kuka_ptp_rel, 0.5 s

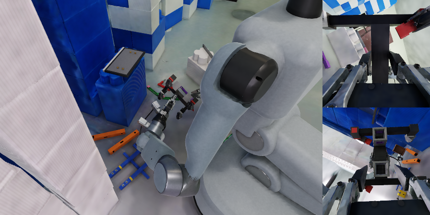R joints -61 44 -25 78 88 2 -59, 318 -51 255, 38 92 9, 46 -10 -88, 57. L joints 63 -63 0 -64 -67 18 72, 362 12 269, 30 -92 25, -45 9 89, 34. Camera -143 566 1000, 50 -44 -75, -66 -75 0

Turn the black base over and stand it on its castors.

R: PTP_REL {A1 0.45, A2 0.88, A3 -0.20, A4 0.03, A5 -0.26, A6 -0.14, A7 1.08}
R: GRIP(57.7)
L: PTP_REL {A1 -0.09, A2 -0.15, A3 0.08, A4 0.25, A5 0.07, A6 -0.15, A7 0.08}
L: GRIP(0.0)
